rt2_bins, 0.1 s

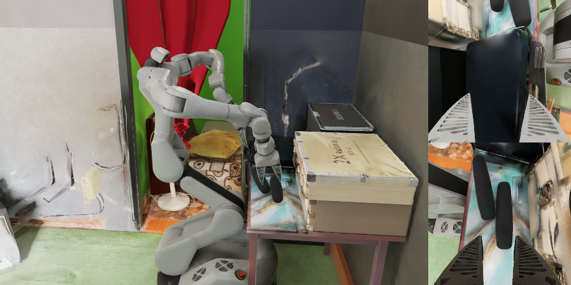R 266 -257 111, 18 34 -92, 98 3 21, 68. L 201 207 129, 62 -3 -79, -79 1 -62, 112. Base. Camera 177 -1789 840, -10 93 -34, 99 11 0

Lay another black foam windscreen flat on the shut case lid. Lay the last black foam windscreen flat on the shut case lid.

0 130 128 126 127 128 128 106 127 107 130 119 139 131 112 128 128 128
